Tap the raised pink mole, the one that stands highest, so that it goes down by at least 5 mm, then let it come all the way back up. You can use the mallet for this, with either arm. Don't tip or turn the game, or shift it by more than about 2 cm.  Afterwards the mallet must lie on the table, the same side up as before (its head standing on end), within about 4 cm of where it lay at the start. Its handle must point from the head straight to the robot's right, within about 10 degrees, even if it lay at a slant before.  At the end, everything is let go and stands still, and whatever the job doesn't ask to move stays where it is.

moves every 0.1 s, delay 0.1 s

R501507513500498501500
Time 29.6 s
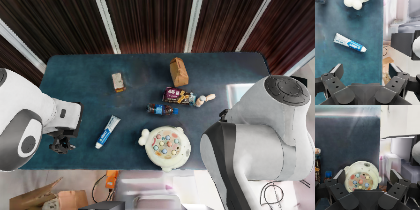C566 R552647286499600498499498400085e549560171 L428644291500600501498501400085e424561172

R503513527500495502500
R503515529499495503500
R503520536497494504494
R503523541497493504494
R502524547497492505495
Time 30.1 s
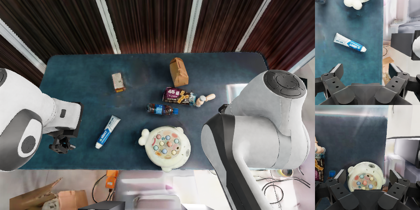C566 R553650294498600500503500400081e550557177 L428644291500600501498501400085e424561172

R500520538497493504500
R500521539497493505500
R500521542497492505500
R500523546498492505500
R500519538498494504500
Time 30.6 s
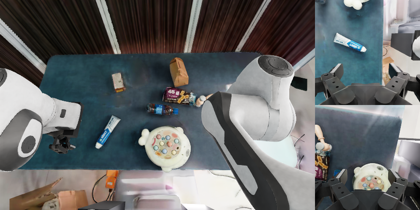C566 R555657308494600498513499401078e552553197 L428644291500600501498501400085e424561172

R501521539498494504493
R501522542498493505493
R501524546498492505500
R501520538498493504500
R502522540498493504500
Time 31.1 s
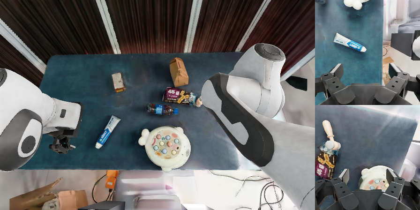C566 R556663321490599496520498402071e552553214 L428644291500600501498501400085e424561172

R502523543498493505500
R502525548498492505500
R502521539498494504500
R502524540498493504491
R502525541498491505491
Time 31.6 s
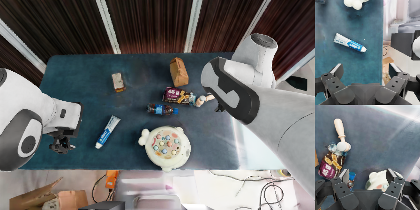C566 R557669333487599494527498404070e552556229 L428644291500600501498501400085e424561172

R502527545498490506494
R503522537498492505500
R503528535497492505500
R502532533497492505500
R501534533497491506500
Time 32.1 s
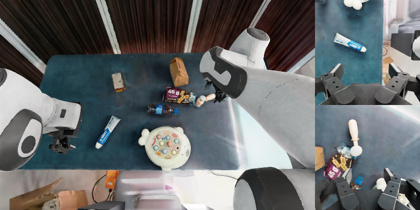C566 R557678347483598493538500407062e552562245 L428644291500600501498501400085e424561172

R500529527497493505500
R499529520497494505500
R497528514497495504500
R496526510498496504500
R496523508498496504500
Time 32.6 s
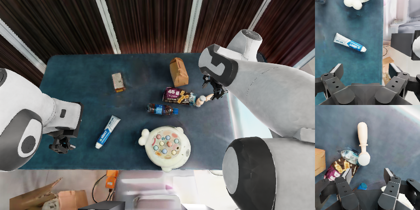C566 R558688353481598489544499410062e553569255 L428644291500600501498501400085e424561172

R496520507499497504500
R497517507499497503500
R498515506500498503500
R498515506500498503500
R498515507500498503500
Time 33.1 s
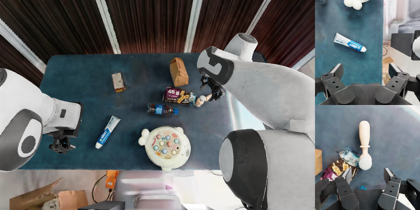C566 R557692354480597488547498412062e553572259 L428644291500600501498501400085e424561172

R498515507500498503500
R498513507500498503500
R498510506
R498508505
R498506505
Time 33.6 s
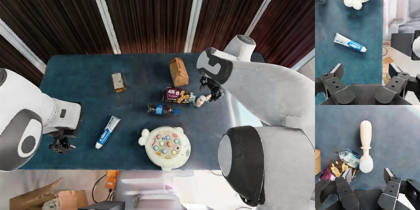C566 R557695354479597487548498412062e553573260 L428644291500600501498501400085e424561172

R498505505
R499505504
R499505503
R500504502
R500503501
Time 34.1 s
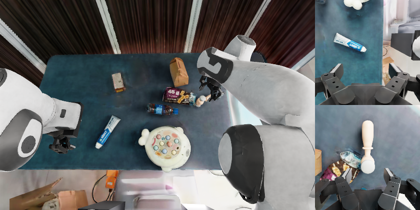C566 R557696355477597487549500413062e554574261 L428644291500600501498501400085e424561172

hold
hold
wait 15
R498509497
R495518496
R493528495
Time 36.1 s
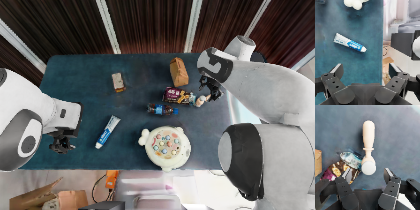C566 R556697355477596487549500413062e554575262 L428644291500600501498501400085e424561172

R491536495
R493531497501500499494
R495523499501500499494
R498513502501500500491
R498506503501500500495
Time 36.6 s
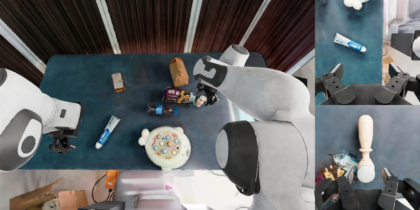C566 R554706353477596486548499412054e553577264 L428644291500600501498501400085e424561172

R499504504501500500492
R499504503
R499504503501499500494
R499505502
R499504501500500500460
